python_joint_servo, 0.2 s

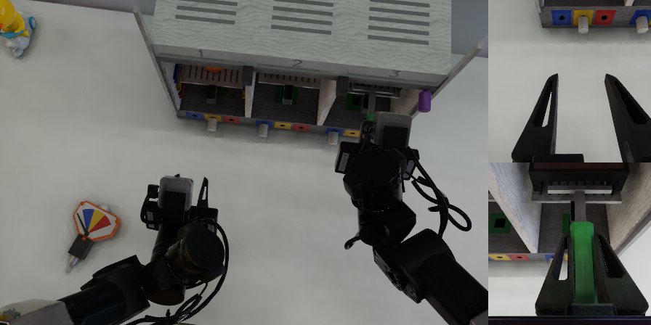R joints 39 108 -70 -5 -31 18, 414 -110 167, 89 3 -46, 5 -100 2, 18. L joints -51 93 -37 -13 44 -34, 294 154 101, 87 4 -50, 5 -100 0, 41. Camera 147 42 855, 25 4 -97, 16 -99 0
right.servo_j([0.672, 1.879, -1.214, -0.094, -0.538, 0.307])
right.gripper.move(0.018)
left.servo_j([-0.891, 1.630, -0.645, -0.230, 0.776, -0.589])
left.gripper.move(0.041)

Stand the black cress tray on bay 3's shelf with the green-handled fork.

right.servo_j([0.669, 1.890, -1.191, -0.130, -0.534, 0.305])
right.gripper.move(0.000)
left.gripper.move(0.042)
